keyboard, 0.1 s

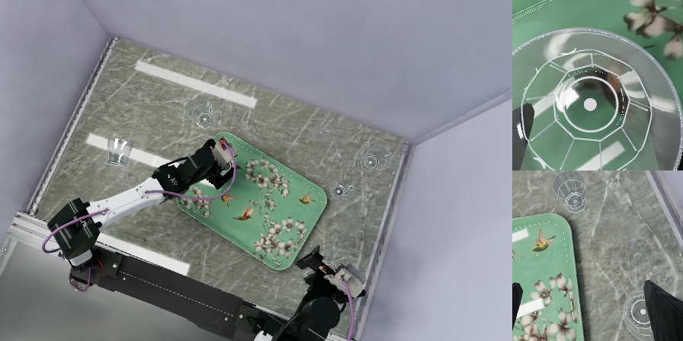R 189 835 -83, 54 44 72, 78 6 -62, 86. L -107 1060 200, 59 68 43, 58 1 -81, 79. Camera 1121, 0 99 17, 100 0 0

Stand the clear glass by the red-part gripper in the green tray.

L> f2 s1 x41
